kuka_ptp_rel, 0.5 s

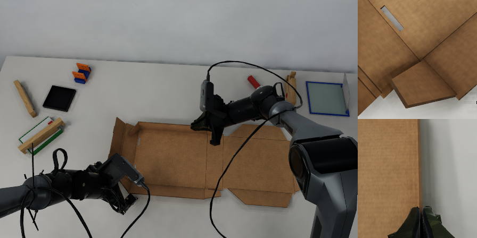R joints 12 125 -78 60 53 -118, 391 -56 46, 1 71 -70, 100 -2 0, 2. L joints -32 89 -26 -33 12 38, 208 137 21, 22 -26 -94, -66 -75 5, 97. Camera 14 -31 821, 45 3 -89, 6 -100 0

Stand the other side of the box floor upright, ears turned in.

R: PTP_REL {A1 -0.18, A2 0.34, A3 -0.46, A4 -0.13, A5 0.14, A6 0.05}
R: GRIP(0.0)
L: PTP_REL {A1 7.11, A2 2.10, A3 -1.75, A4 -23.21, A5 4.95, A6 26.64}
L: GRIP(97.7)
